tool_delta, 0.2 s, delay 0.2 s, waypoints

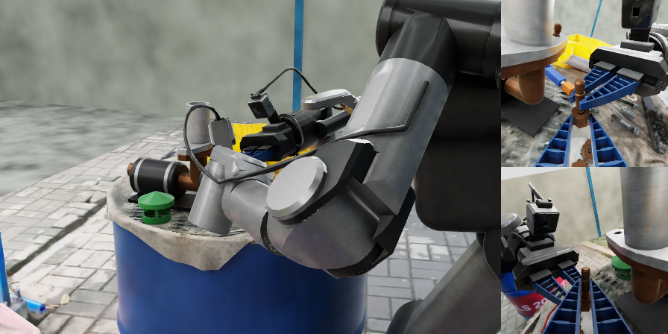R -30 329 1085, -67 14 -73, -70 22 68, 11. L -25 359 1070, 4 26 97, 97 -25 3, 20. Camera 430, 0 29 96, 100 0 0

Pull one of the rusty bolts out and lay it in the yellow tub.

R503501497500500499489 L501501495500500500512
